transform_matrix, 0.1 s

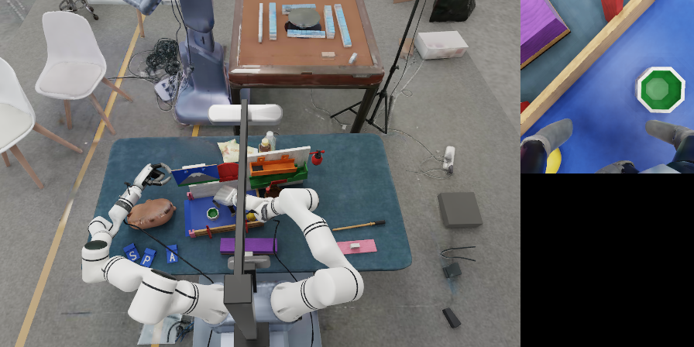R 412 107 70, -23 8 -97, 60 80 -8, 67, tips -1 84 137, -12 142 153, -15 79 83, -30 81 74, -49 81 77. L 497 318 236, 11 -99 2, 99 11 -1, 18, tips 3 94 118, 26 113 143, 27 71 84, 38 80 72, 51 86 60. Camera -151 -24 1290, 52 -2 -85, -4 -100 0
right matrix: -0.765 0.601 -0.233 0.412 0.600 0.796 0.081 0.107 0.234 -0.077 -0.969 0.070; gripper: 0.067; thumb: -0.001 0.084 0.137; index: -0.012 0.142 0.153; middle: -0.015 0.079 0.083; ring: -0.030 0.081 0.074; little: -0.049 0.081 0.077
left matrix: -0.003 0.994 0.110 0.497 -0.016 0.110 -0.994 0.318 -1.000 -0.005 0.016 0.236; gripper: 0.018; thumb: 0.003 0.094 0.118; index: 0.026 0.113 0.143; middle: 0.027 0.071 0.084; ring: 0.038 0.080 0.072; little: 0.051 0.086 0.060

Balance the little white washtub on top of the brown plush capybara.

right matrix: -0.769 0.610 -0.189 0.416 0.605 0.791 0.091 0.133 0.205 -0.044 -0.978 0.069; gripper: 0.076; thumb: 0.000 0.085 0.136
left gripper: 0.023; thumb: 0.003 0.095 0.117
